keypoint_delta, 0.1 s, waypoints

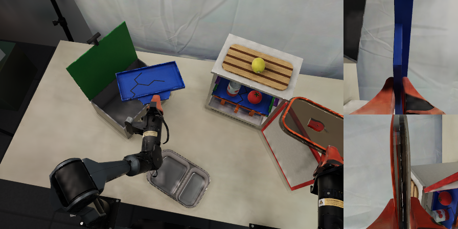R 395 596 173, 34 22 92, -7 98 -21, 14. L -54 746 407, 7 7 99, 3 -100 7, 6. Camera 970, 0 90 43, 100 0 0

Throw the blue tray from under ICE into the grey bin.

R500500500499513497501486503 L501507528451519498455507497
